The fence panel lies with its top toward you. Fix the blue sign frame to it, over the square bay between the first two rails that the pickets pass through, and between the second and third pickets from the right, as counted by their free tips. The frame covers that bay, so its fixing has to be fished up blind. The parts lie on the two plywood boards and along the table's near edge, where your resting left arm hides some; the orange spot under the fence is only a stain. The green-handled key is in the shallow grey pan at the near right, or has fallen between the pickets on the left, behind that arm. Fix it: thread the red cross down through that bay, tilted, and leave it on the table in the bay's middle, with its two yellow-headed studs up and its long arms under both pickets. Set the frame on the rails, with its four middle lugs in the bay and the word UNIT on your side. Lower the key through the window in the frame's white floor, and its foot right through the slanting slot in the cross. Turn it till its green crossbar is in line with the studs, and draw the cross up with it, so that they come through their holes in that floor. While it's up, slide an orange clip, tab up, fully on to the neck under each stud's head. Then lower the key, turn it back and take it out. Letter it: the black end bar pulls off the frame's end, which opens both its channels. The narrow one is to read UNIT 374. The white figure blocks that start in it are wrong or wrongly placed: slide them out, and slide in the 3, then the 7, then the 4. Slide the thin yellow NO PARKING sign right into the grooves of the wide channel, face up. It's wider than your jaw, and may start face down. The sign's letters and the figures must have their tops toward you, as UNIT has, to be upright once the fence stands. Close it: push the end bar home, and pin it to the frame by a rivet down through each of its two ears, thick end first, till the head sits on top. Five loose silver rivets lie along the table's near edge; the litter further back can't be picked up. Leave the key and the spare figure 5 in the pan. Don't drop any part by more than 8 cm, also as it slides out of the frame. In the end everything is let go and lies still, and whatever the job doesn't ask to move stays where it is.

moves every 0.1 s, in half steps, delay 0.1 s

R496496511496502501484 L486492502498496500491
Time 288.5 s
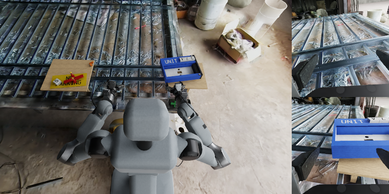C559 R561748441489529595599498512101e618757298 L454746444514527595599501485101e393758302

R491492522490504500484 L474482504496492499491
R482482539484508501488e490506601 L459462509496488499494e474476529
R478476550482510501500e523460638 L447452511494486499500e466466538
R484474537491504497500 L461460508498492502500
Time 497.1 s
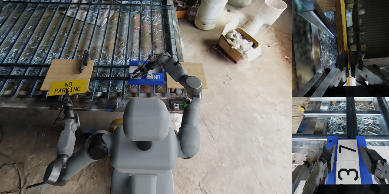C559 R481762463423564499499501600048e581698386 L351774430471501596500400501003e389745273

R514466498500518500500 L505428503499502516497
R520480497500532500500 L509424503495504529497
R526494484500534500500 L512424502494506536497
R516494477500532500500 L512426502492506536497e478456489
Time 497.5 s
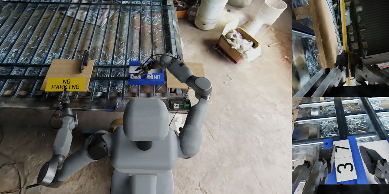C559 R486756466425564517521500598048e595695381 L352760430472500596518402505003e384737271

R516492475498532500506 L514432502492506536497e482458491
R519494479498534502506 L514430502494506537497
R519498481500534500506 L516438501492506538497
R519498479500534500500 L517442503492506538497
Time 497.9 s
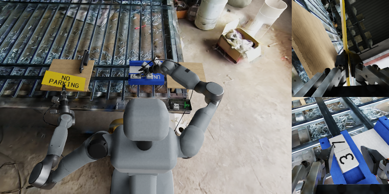C559 R492755465433564536547500588054e607696374 L354749430476500597544411511003e380728269

R517494479500534502500 L519446503494506537497
R521498480498534500500e527496479 L519448503494506537497
R519498481498534500500e518486487 L519452503494508536497
R522496486500534498500 L519450503496508535497e497478492
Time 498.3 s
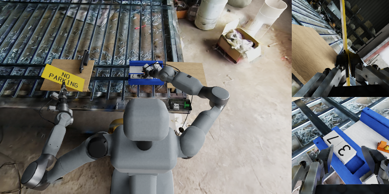C559 R497754463445564554570500571055e613698370 L357740430481500598567427513003e377720268

R524500484500534498505 L518456501496508537497e499484492
R522496484500534500505 L520458501496508537497
R522498484500536500505e495492505 L519464503496508537497
R520496487500536500500e487490510 L523464504496508537497
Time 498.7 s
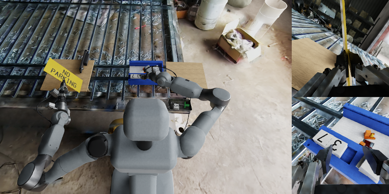C559 R502754462460564565585500552060e614699369 L360735430485500599584447512003e377716267

R518496485500534498500 L523470502496508537497
R520496489500534500500 L523470504498508537497
R518498489500534500500 L523476504498508537497
R520500489500534500500 L523480504498508537497
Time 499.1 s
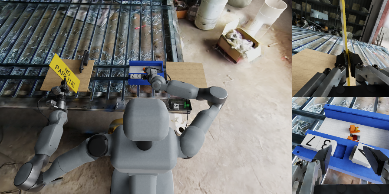C559 R508753461480564574596499526061e610698372 L364730431491500600596473509003e376712267

R518498487500534500505 L523484504500510535497e498496500
R522498488500536500505 L523486504500510536497e498498500
R517498491500530500506 L519490503500508536497
R515500493498528500500 L519492503500508536497
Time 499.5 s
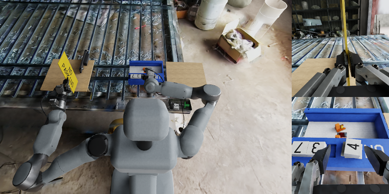C559 R513752459500564577600499500065e602699377 L369729431498500600600500502003e375711267

R514500498498520500500 L519496505502508536497
R508500499500512500500e482464511 L519500505504508536497
R510502498500508500500e489452508 L521508505502508536497
R504496501 L521514505502508536497
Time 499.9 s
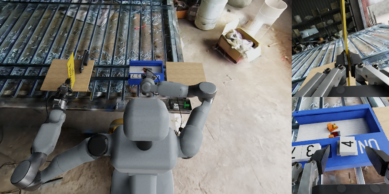C559 R515752458510564576599500487068e597697380 L374730431504499600596528497003e374708268

L521514507504508536497
Re496466501 L521518507504508536497
Re494456501 L523522506504510534497e492500515
R503496504 L521526507504510534497e493502517
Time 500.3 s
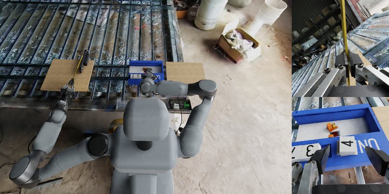C559 R516752458510564576599500487068e596691381 L378734432510499599584554492003e372706271

L519522507506508536497
Re494468499 L522520509506508536497
Re492458499 L524518508508510535497
R504494501 L524514508508510535497
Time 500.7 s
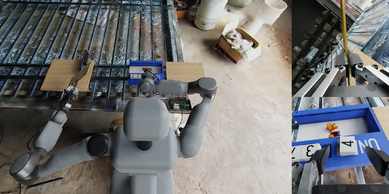C559 R515752459510564576599500487068e595686381 L383740433517500599565575489003e371706275

L522508509508510533497
L522502511510510535497
Re489464498 L522496511509508533497
Re488456498 L522494511509508531497e498506511
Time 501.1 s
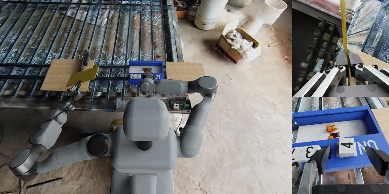C559 R516752459510564576599500486068e595683381 L388743434525500597542590489003e369705279

R502494502 L522486509511508531497
L518482511511508529497
L516482512510506525497
Re489470498 L512478510510504521497
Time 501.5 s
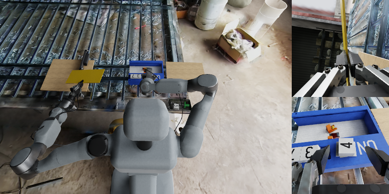C559 R516752459511564576599500486068e593678380 L392743435531500595520598493003e369705281

Re486462498 L511480508507506517497
R502496502 L511478508509506515497
L511478508509504515497
L511482508507504517497
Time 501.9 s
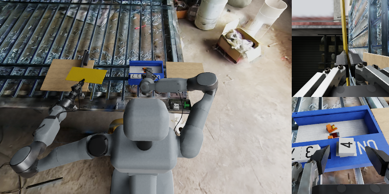C559 R516752459511564576599500486068e592673380 L394741436534500594507600497003e369705282

Re489476498 L511482506506504511497
Re489476498 L507484505
R502496502 L503488504
L503488504
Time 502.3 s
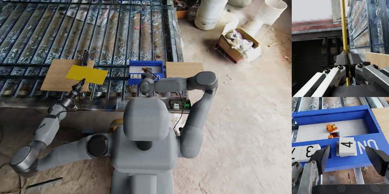C559 R516752459511564576599500487068e590671380 L395740437536501593500600499003e368704282

L503488504
L503492504
L500494502
hold
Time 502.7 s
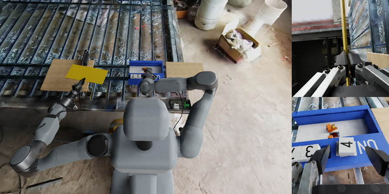C559 R516752459511564576599500487068e590670380 L396739437536500593500600500003e368704283

hold
hold
hold
R501506508500500500485
R502514514500500500485
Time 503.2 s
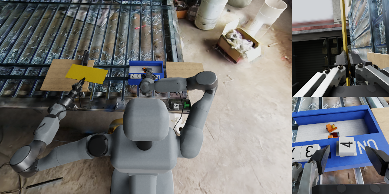C559 R516752459510564576599500487066e590671380 L396738437536500593500600500003e368704283

R506524521500500498489
R504528522
R503526520
R503522516
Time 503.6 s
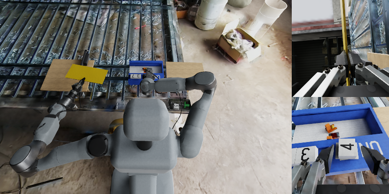C559 R516756462511564576599499487054e590673381 L396738437536500593500600500003e368704283

R502518512e494500501
R504514510e496498501
R504508510
R502508510
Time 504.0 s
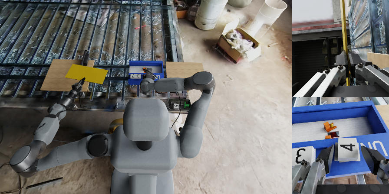C559 R517759464511564576599499487054e588674381 L396738437536500593500600500003e368704283

R501512508
R501514508
R501510508
R499506504500498500460
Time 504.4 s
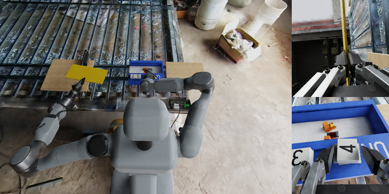C559 R517761466511564576599499487054e588675382 L396738437536500593500600500003e368704283

R498502502500498500460
R502502502500500500460
R502502502500500500463
R502502500500500500463
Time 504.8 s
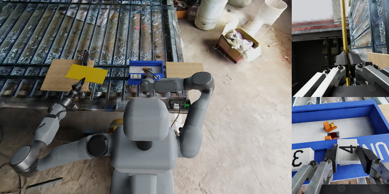C559 R517761466510564576599499488038e588675382 L396738437536500593500600500003e368704283

R502502500500500500463
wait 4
R502492500
R502482500
R498464500
R494450503500498500490
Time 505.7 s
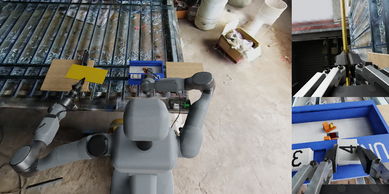C559 R517760466510564576599499488038e589674381 L396738437536500593500600500003e368704283

R482444503498486502490
R472444503497474505490
R464448500495468505490
R459452499495466505490
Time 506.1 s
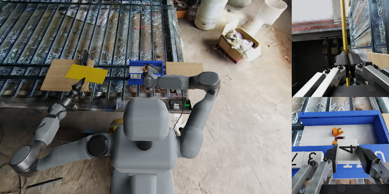C559 R513751466499567574600501501038e594670378 L396738437536500593500600500003e368704283

R458458501497464505490e537502480
R458464503499464504490e534510482
R456476503499464506490
R454480504501464506490
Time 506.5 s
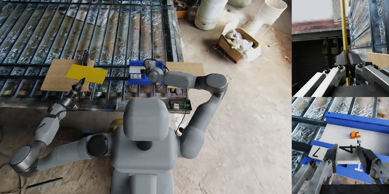C559 R502744465473568568594505532038e602669373 L396738437536500593500600500003e368704283

R458486503505464505490
R456490503505464505490
R458500503505466503490
R456500505504466501490e495518509
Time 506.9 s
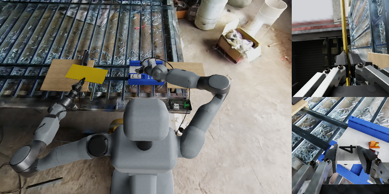C559 R491741465453564560582507557038e603671373 L396738437536500593500600500003e368704283

R450506502504464499490
R444504505506464499490
R442512506505464495490
R444518507505466493490
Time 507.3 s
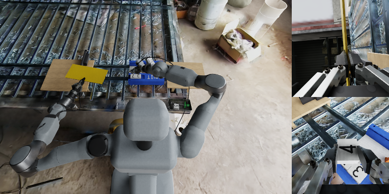C559 R481743464439563548565504576038e600673376 L396738437536500593500600500003e368704283

R446524507503466493490
R446530507503466495490
R451538510504466497490
R457544509502466500490
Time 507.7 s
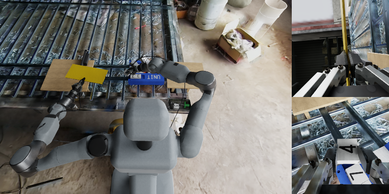C559 R468749462431565531541500591038e589675382 L396738437536500593500600500003e368704283

R478528514500482500490
R484526515500488500490
R479524508502482500490
R479530506500482500490
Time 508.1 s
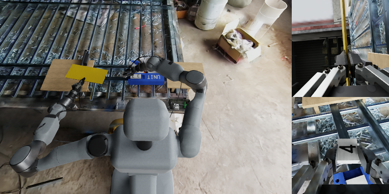C559 R463755463426565519525500597038e580680386 L396738437536500593500600500003e368704283

R487518510500490500490e475534510
R498516511502496500490e491532506
R495510505
R498512502500498502490
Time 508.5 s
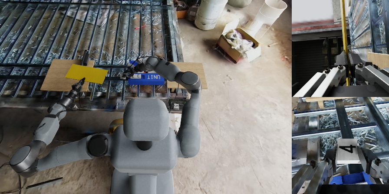C559 R461761463425565513518500598038e575686388 L396738437536500593500600500003e368704283

R496504501
R498506502
R500508502
R504512501
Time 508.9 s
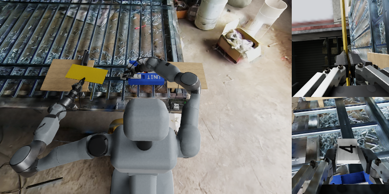C559 R461763463425564513517500599038e575688388 L396738437536500593500600500003e368704283

R504510501e506520501
R503504504e506518499
R498496502
R496494503
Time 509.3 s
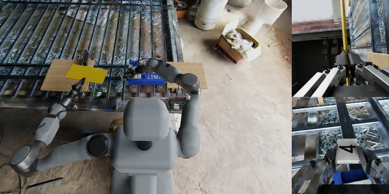C559 R462765463425565513516500599038e576690388 L396738437536500593500600500003e368704283

R498496502
R498496502
R498496502
R498496502
R498496502
R500496502
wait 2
R504498501
R509496503
R511496502498500500490
R508496499
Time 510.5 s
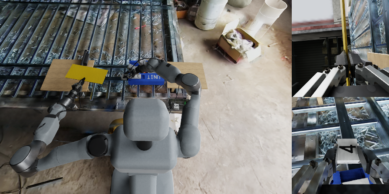C559 R462764463425565513517500599038e576690388 L396738437536500593500600500003e368704283

R511498502
R510498500e514510498
R510500498e514512498
R506500497
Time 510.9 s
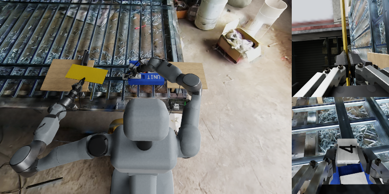C559 R465764464425565513517500599038e577691388 L396738437536500593500600500003e368704283

R504500499
R500500502
R501500504
R499500504
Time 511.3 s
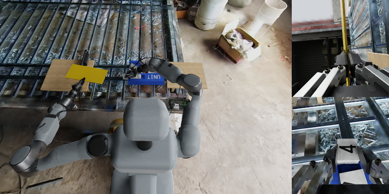C559 R466764464425565513517501599038e578692387 L396738437536500593500600500003e368704283

R496500503
R497500505
R500500502
R504500501500496502490e502514500
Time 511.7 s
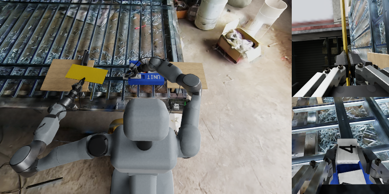C559 R466764465425565512517501599038e578692388 L396738437536500593500600500003e368704283

R508500499e502514500
R509500503500496502490
R508500497500488500490
R506500497500484500490
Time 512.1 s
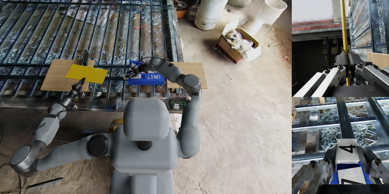C559 R467764464424564509512501599038e577694388 L396738437536500593500600500003e368704283

R506500499500484500490
R508500501500482500490
R505500503500490500490
R503500506
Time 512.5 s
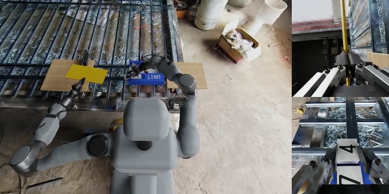C559 R468764463423564499500501600038e571695389 L396738437536500593500600500003e368704283

hold
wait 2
R514500502
R527500502
R531500501
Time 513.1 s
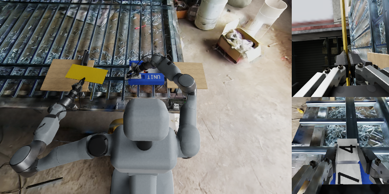C559 R470764463423564499500501600038e571695389 L396738437536500593500600500003e368704283

R518500499
R514500500
R514500498
R516500499
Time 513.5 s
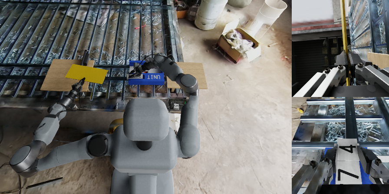C559 R473764464423564499500501600038e574695388 L396738437536500593500600500003e368704283

R516500499
R516500499
R516500499e515510495
R510500498500500500514e512510498
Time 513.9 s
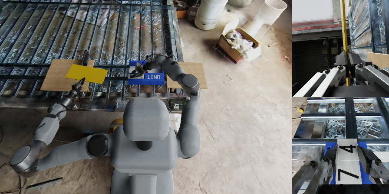C559 R477764464423564499500501600038e576695388 L396738437536500593500600500003e368704283

R502498500500500500512
R502500500500500500510
hold
hold
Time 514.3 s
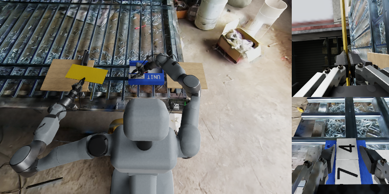C559 R478763464423564499500501600048e578696388 L396738437536500593500600500003e368704283

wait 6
R500490498
R502480498502500500500
R502462498504500499500
R503450495506500499500
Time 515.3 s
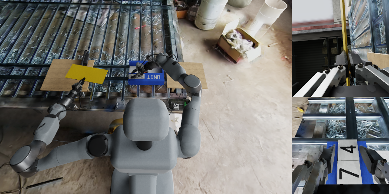C559 R478761463423564499500500600048e580694387 L396738437536500593500600500003e368704283

R513458478520500501500
R524472462533500501500
R526480439534498498500
R517480432536496498500
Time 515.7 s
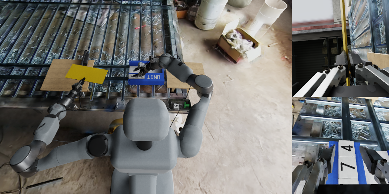C559 R483754459424563515503480598048e596688380 L396738437536500593500600500003e368704283

R517480432536496498500e588494445
R522484436536496498500e582504444
R518480436536496500500
R520480438536498500500
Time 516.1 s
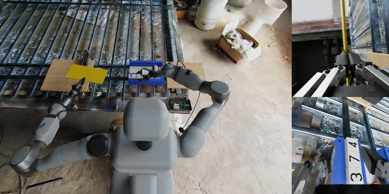C559 R489750451425559531502456590048e612686370 L396738437536500593500600500003e368704283

R522482438535498500500
R522484438535498500500
R522484440536498498500 L516500499500502500497
R522484440536498498500 L530500499500506500497
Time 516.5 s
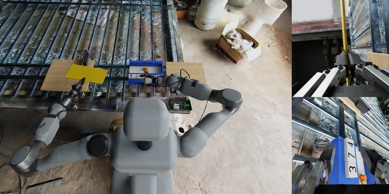C559 R494746441425548546502432574048e624686358 L396738437536500593500600500003e368704283

R523484442534498498500 L557500499500512500497
R525486443534500498500 L573498498500516500497
R522490450530500499500e534524446 L582498495500516500497
R517494455524498500500e527526453 L580498495500516500497
